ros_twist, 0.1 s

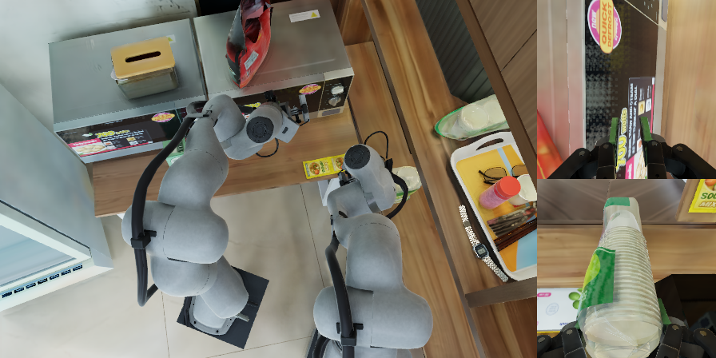R 472 -169 210, 25 -37 -89, 82 57 -1, 64. L 569 238 276, 62 8 -78, -64 -51 -57, 22. Camera -111 11 1589, 32 12 -94, 35 -94 0

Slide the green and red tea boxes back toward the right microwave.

right_twist: {linear: {x: 0.084, y: 0.122, z: 0.016}, angular: {x: 0.01, y: 0.00, z: -0.05}}
right_gripper: {position: 0.023}
left_twist: {linear: {x: -0.100, y: 0.107, z: -0.012}, angular: {x: -0.13, y: 0.03, z: -0.04}}
left_gripper: {position: 0.032}
